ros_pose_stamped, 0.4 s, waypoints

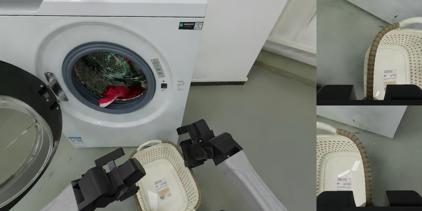R 202 -126 229, 33 26 -91, 35 -92 -14, 10. L 116 90 229, 45 -11 -89, 34 -90 28, 10. Camera -46 19 852, 69 -4 -73, -3 -100 2
right_pose: {position: {x: 0.2023, y: -0.1262, z: 0.2291}, orientation: {x: -0.963, y: -0.163, z: -0.189, w: 0.106}}
right_gripper: {position: 0.0098}
left_pose: {position: {x: 0.1164, y: 0.0901, z: 0.2293}, orientation: {x: 0.951, y: 0.200, z: 0.213, w: 0.102}}
left_gripper: {position: 0.0103}

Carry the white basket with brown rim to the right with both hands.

right_pose: {position: {x: 0.2507, y: -0.2776, z: 0.2291}, orientation: {x: -0.970, y: -0.105, z: -0.199, w: 0.089}}
right_gripper: {position: 0.0000}
left_pose: {position: {x: 0.1931, y: -0.0536, z: 0.2284}, orientation: {x: 0.961, y: 0.144, z: 0.205, w: 0.117}}
left_gripper: {position: 0.0000}
